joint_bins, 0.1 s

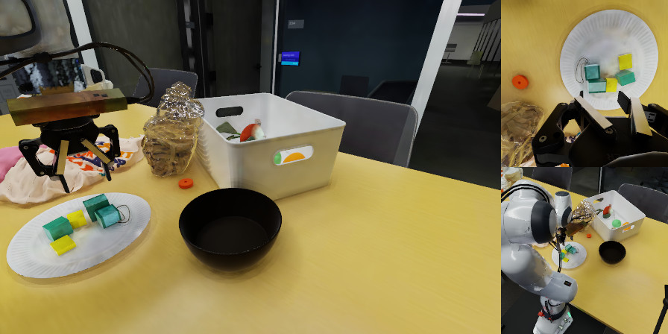R joints 6 -18 14 -155 7 138 -55, 374 130 85, 0 0 -100, -93 37 0, 66. Camera 170 -333 332, 78 42 -47, 48 -88 1

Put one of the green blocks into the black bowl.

129 135 128 126 127 136 126 189
